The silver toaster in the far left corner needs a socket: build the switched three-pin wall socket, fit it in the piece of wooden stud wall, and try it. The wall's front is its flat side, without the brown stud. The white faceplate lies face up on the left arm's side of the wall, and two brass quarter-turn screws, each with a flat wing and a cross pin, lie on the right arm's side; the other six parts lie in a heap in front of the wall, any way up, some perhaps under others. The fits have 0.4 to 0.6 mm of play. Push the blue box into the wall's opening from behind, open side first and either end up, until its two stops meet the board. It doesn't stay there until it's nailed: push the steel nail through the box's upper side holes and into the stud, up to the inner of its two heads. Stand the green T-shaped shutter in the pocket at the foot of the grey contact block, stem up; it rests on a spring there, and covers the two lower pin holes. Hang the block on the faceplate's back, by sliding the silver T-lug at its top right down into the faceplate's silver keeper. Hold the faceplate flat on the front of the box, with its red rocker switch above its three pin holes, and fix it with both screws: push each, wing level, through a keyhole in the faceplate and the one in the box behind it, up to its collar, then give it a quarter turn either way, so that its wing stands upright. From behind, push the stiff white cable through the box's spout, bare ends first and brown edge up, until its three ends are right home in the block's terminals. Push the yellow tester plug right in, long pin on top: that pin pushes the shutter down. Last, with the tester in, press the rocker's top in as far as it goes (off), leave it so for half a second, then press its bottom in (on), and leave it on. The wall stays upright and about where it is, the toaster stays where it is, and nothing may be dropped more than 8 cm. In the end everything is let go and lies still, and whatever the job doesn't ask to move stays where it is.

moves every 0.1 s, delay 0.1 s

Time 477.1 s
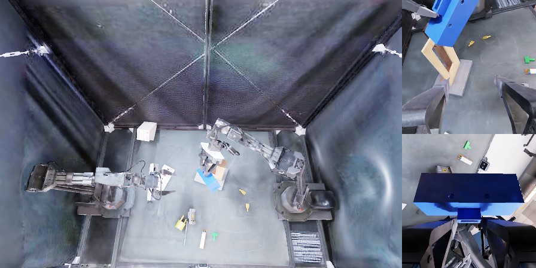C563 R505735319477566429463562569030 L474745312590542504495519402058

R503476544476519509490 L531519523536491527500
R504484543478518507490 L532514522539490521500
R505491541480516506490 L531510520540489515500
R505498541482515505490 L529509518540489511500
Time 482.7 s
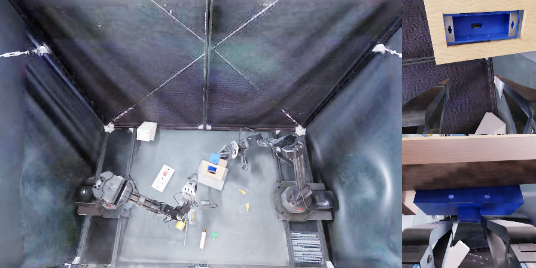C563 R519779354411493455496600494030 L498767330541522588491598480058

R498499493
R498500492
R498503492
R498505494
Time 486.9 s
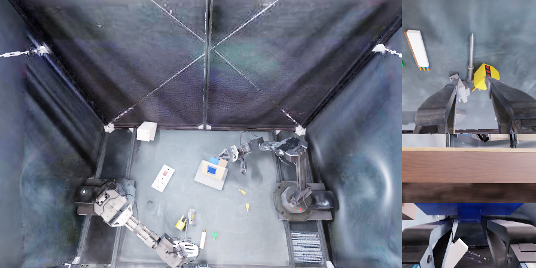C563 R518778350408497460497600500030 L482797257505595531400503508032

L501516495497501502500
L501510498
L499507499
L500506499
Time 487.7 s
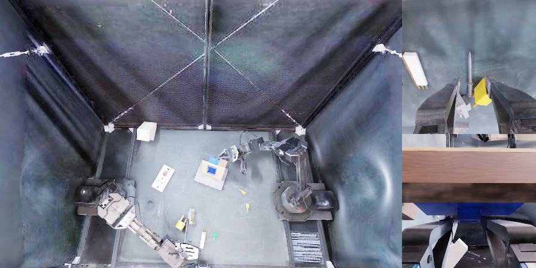C563 R518778350408497460497600500030 L481802254503596527401500510032

hold
L501500502
hold
hold
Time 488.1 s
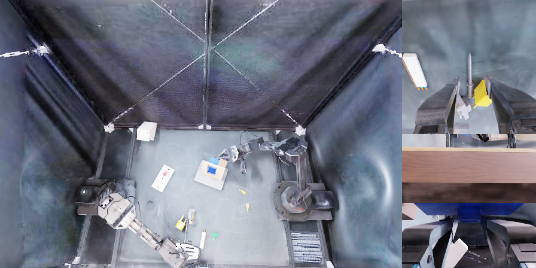C563 R518778350408497460497600500030 L481802254502596527401500510032

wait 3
L500505501501501500500
L500510502502501500500
L500517504504501500500
L500521505504501500500
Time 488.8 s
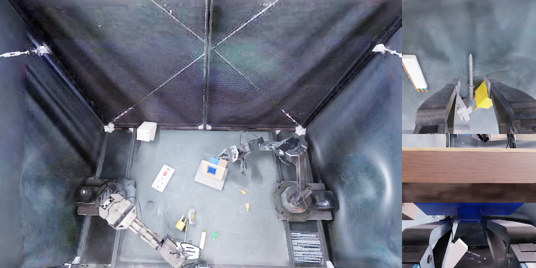C563 R518778350408497460497600500030 L482804255502596528401499511032

L499519505503501500500
L499515503
L499510503
L499508503
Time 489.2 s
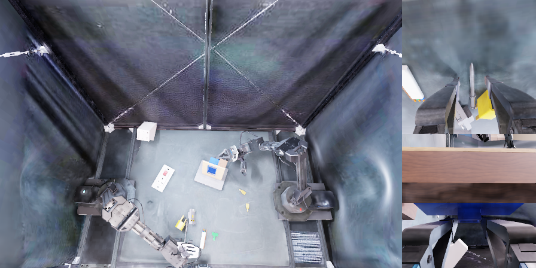C563 R518778350408497460497600500030 L482810256503595531401499512032

L500504502
L500502502
L500502502
L500502502
L500502502
L500502502
L500502502
L500502502
L500502502
L500502502
L500502502
L500502502
L500502502
L500501502
L500501502
L500501502501499499467
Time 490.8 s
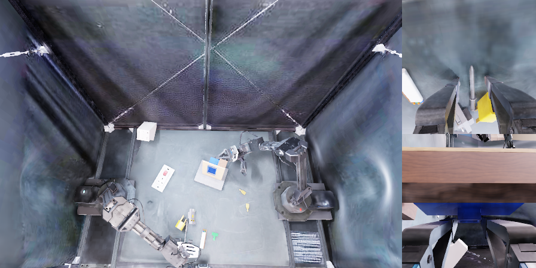C563 R518778350408497460497600500030 L482811256503595531401499513032

L500501502501499499467
L499501501501499500481
L499501501500499500495
L499501501500500500495
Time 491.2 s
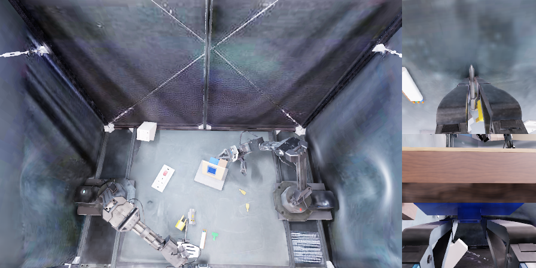C563 R518778350408497460497600500030 L482811256503595531401500512005

L499501501500500500495
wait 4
L501498498
L502495495
L503493486500503500495
L506490476500506500495
L507491468499511499495
L504493462499516499495
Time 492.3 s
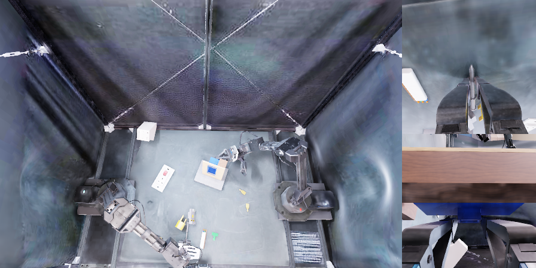C563 R518778350408497460497600500030 L483810254503595532401499514005

L502498468499514499495
L502501477499510499495
L502501486499505499495
L503501491499503499495
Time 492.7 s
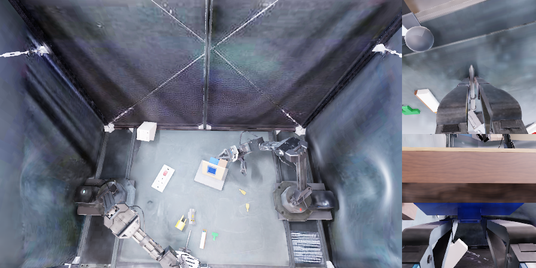C563 R518778350408497460497600500030 L483811246507595531404498526005

L502500492
L502499493
L501500493
L501500493
L501500493
L501500494
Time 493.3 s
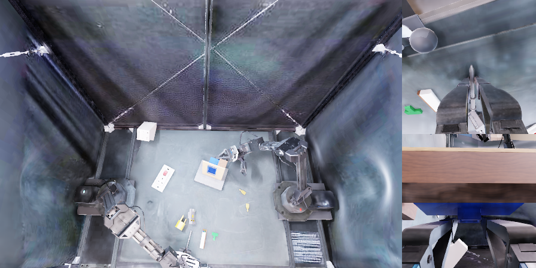C563 R518778350408497460497600500030 L484811246508595531404499527005

L500500495
L500499495
L500499495
L499500496
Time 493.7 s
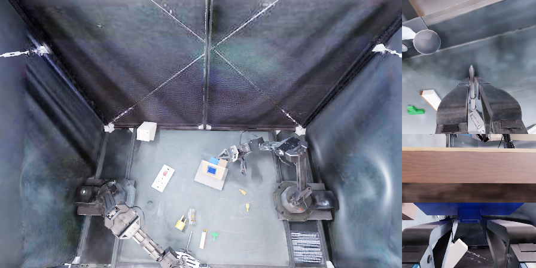C563 R518778350408497460497600500030 L484811245508595531404499528005

L498500497
L499500497
L499500497
L499500497
L499500498
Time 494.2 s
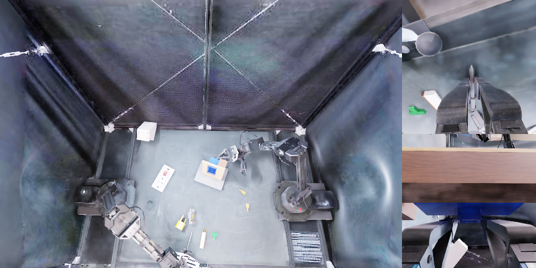C563 R518778350408497460497600500030 L485811245509595531404499528005

L498500499
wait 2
L499500500500500500519
L500500500500500500519
L499500500500500500515
L499500503
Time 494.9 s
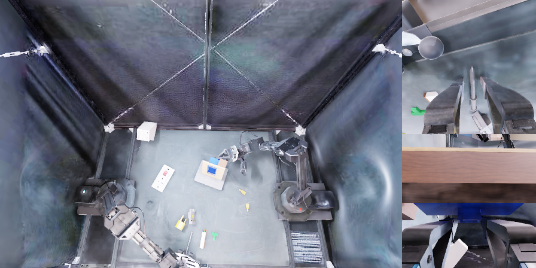C563 R518778350408497460497600500030 L485811244509595530404500529021

L500500503
L500500503
L499500503
L499497501
L500494501
L500486504497499503500
L502479507493499505500
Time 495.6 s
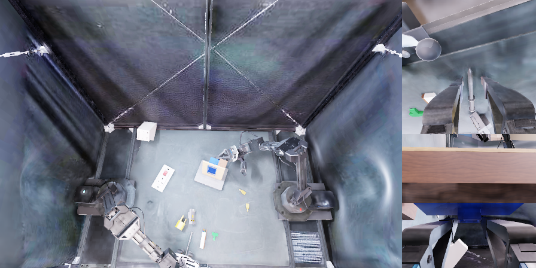C563 R518778350408497460497600500030 L483811243507595530404498529023

L510474525479499510510
L518471545467497515510
L525470558459494513506
L526469559457492510500
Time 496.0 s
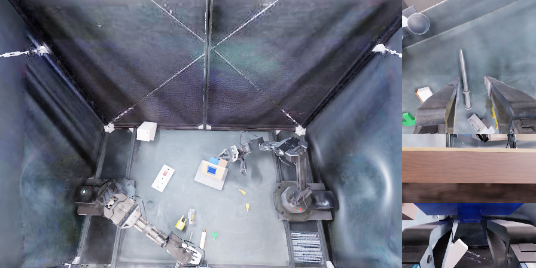C563 R518778350408497460497600500030 L484805251491600504406490534032

L519478541462493505500
L512490525468494502500
L505501507481496500500
L502507498492497499500
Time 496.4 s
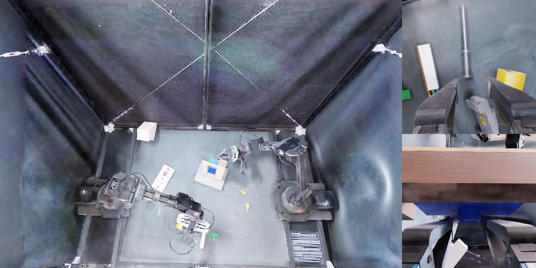C563 R518778350408497460497600500030 L489801265485591462405497531032

L500506496
L499504498
hold
L500501501
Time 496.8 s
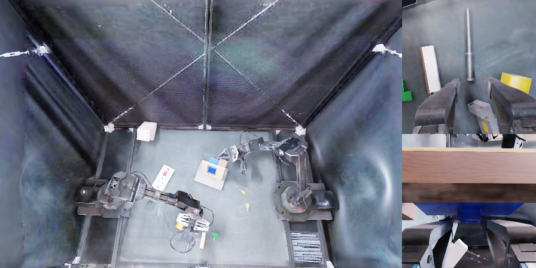C563 R518778350408497460497600500030 L490802264487590458404500529032

L500501502
L500501502
L500500502
hold
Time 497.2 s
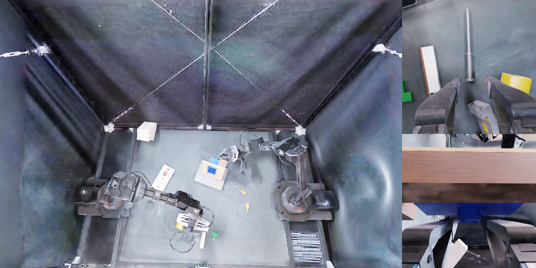C563 R518778350408497460497600500030 L490802264487590458404500529032

L500504500
L500507498
L500512495500501500500
L500516493501502500500
L499516491
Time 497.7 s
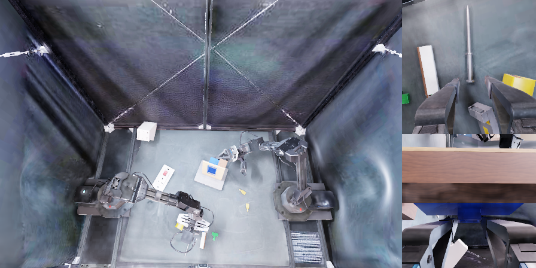C563 R518778350409497460497600500030 L490805264486590458404499529032

L498513491
L499508493
L499506496
L500503497
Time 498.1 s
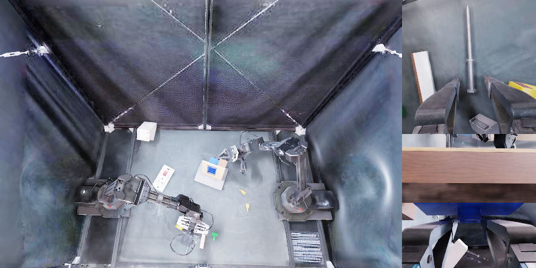C563 R518778350409497460497600500030 L489810262486590459405499530032

hold
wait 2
L500499498
hold
hold
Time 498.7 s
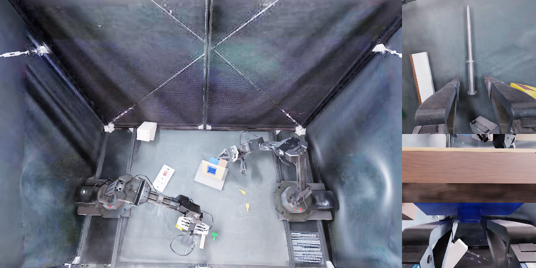C563 R518778350409497460497600500030 L489810261486590459405499530032

hold
hold
L500499500500500499467
L500499500500500499467
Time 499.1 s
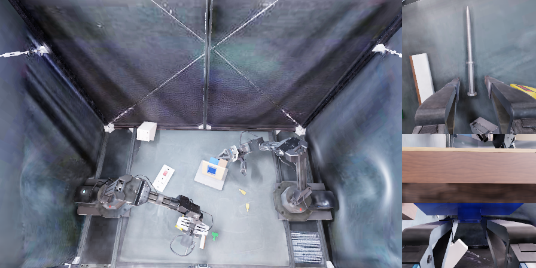C563 R518778350409497460497600500030 L489810261486590459405499530032

L500500500500500500480
L500499500500501500493
L500499501500501500493
L500500501500500500493
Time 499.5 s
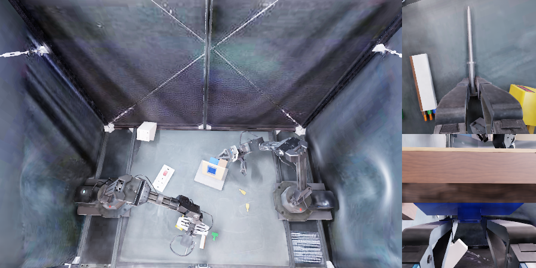C563 R518778350409497460497600500030 L489810261486590459405499531006

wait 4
L500496500
L501493500
L500482500
L502471500
L501458516499494501493
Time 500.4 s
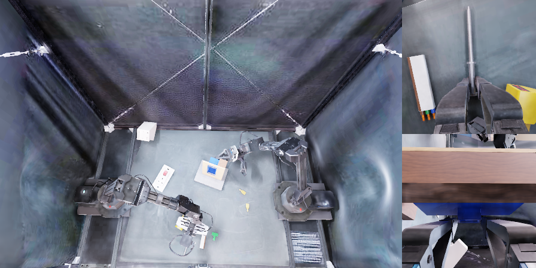C563 R518778350409497460497600500030 L488809261484590459405498531006

L500452532498488503493
L496459556497479506493
L491471573496472509493
L487478579496469510493
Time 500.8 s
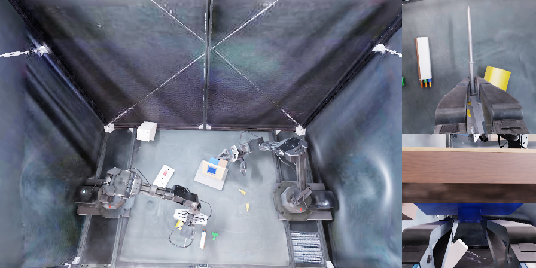C563 R518778350409497460497600500030 L486795272486588455402493517006

L485481579496468510493
L485482577497468508493
L485482576497468507493
L484482577497468506493
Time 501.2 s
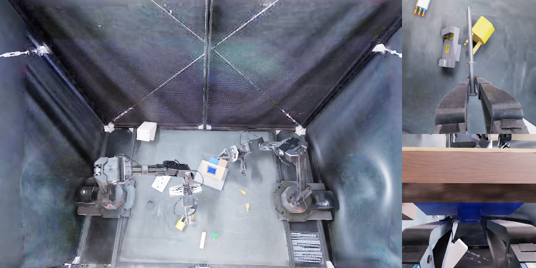C563 R518778350409497460497600500030 L481789300495585448404482480006

L483483577497467505493
L482483577497466504493
L483483577497465503493
L486483578498464502493
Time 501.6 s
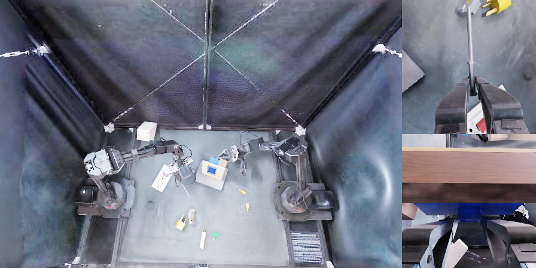C563 R518778350409497460497600500030 L475783326512584446420476445006

L489482578499463501493
L512478571500465501493
L532475563502466501493
L541484536501478500493
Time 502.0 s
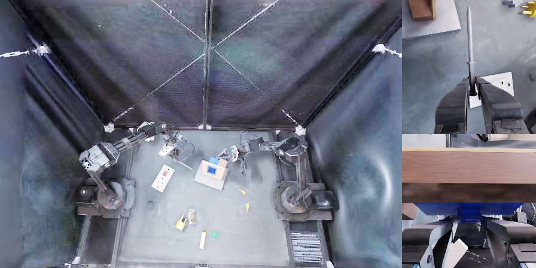C563 R518778350409497460497600500030 L473777352531584455453473416006

L538491514501489499493
L528497501501496499493
L520499498
L512499501
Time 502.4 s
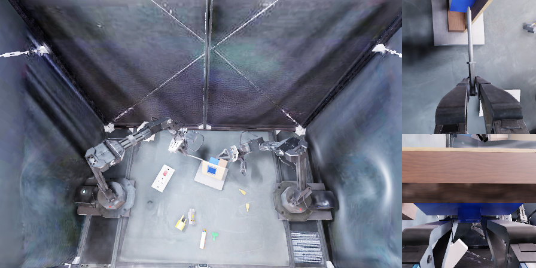C563 R518778350409497460497600500030 L483774357537584461465473410006

L507499503
L505500503
L504500503
L504500504
L504500503
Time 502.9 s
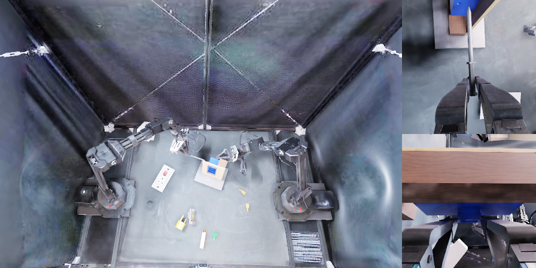C563 R518778350409497460497600500030 L485774357537584461465474410006

L503499502
L502499502
hold
hold
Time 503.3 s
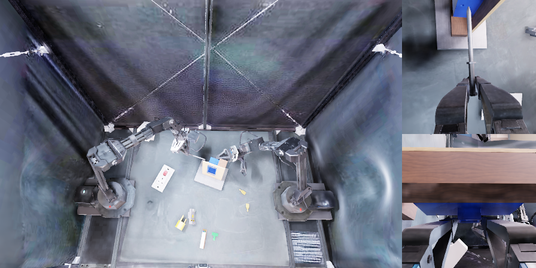C563 R518778350409497460497600500030 L486773357538584462466474410006

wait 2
L501500498
L503500497
L506499496
L509497495500501500493
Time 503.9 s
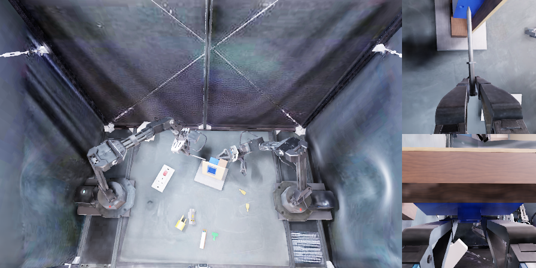C563 R518778350409497460497600500030 L486773357538584462466474410006

L509498496
L508499496
L506499497
L504499498
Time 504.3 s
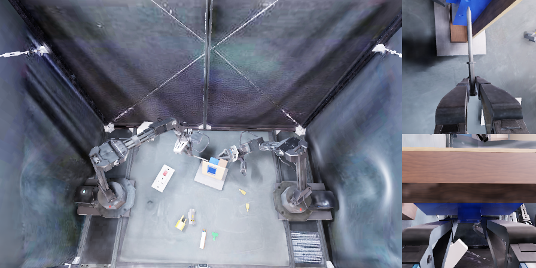C563 R518778350409497460497600500030 L489773355537584461466474410006

L502500500
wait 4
L498499501
L496499502
L498498502
L499498501
L500498501
L501499500
hold
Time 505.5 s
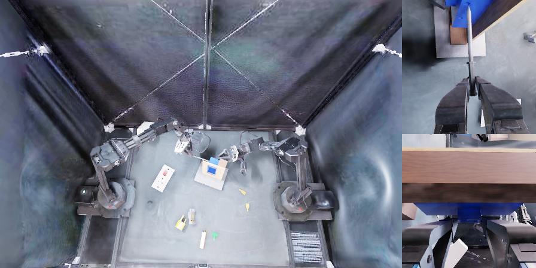C563 R518778350409497460497600500030 L490773355537584461465474410006

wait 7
L501500500
hold
L502500499
L503500499
L504501498
L504502498500501501493
L504502498
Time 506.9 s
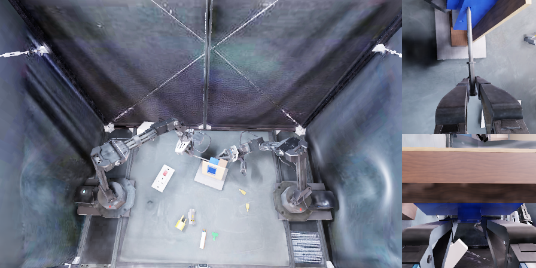C563 R518778350409497460497600500030 L491772355537584461465474410006

L504501498
L503501499
L502501499
hold
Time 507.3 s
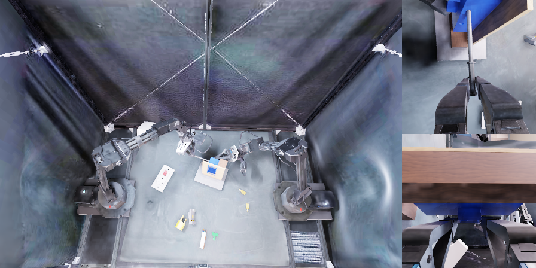C563 R518778350409497460497600500030 L492772355537585461465474410006

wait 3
L502501499
L503500499
L506500497
L508501497
L510501495
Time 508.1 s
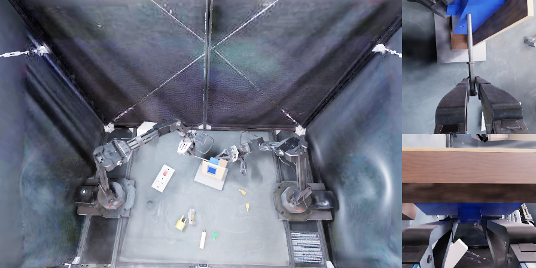C563 R518778350409497460497600500030 L494773354536585461465474410006

L511501495
L512500495
L512500496
L510500496
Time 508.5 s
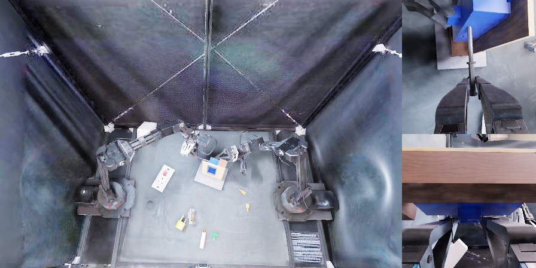C563 R518778350409497460497600500030 L497773353536585461465474410006

L509500497
L507500497
L506500498
L505500498
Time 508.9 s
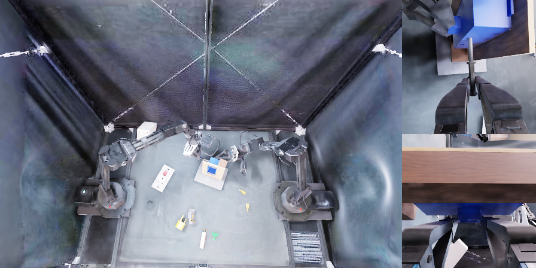C563 R518778350409497460497600500030 L501773351536585461465474410006

L504500498
L504500498
L504500498
L503501499
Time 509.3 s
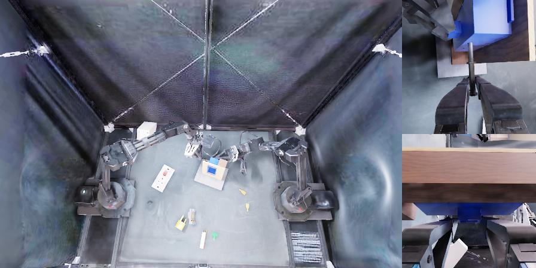C563 R518778350409497460497600500030 L502773351536585461465474410006

L502500499
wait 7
L502501499
L503500499
L506500498
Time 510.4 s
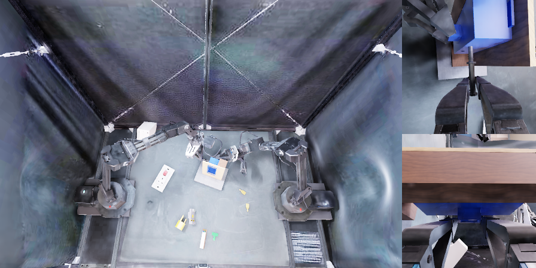C563 R518778350409497460497600500030 L503773350537585461465474410006

L508500497
L509500496
L509500497
L508500497
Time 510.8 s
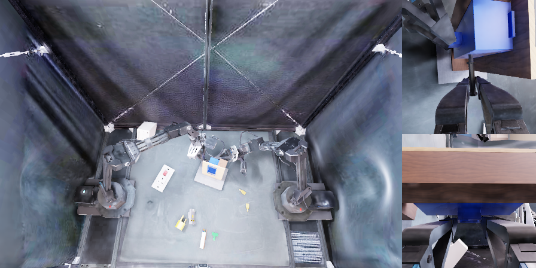C563 R518778350409497460497600500030 L506773349536585461465474410006

L507500498
L505499499
L503500499
L502500499
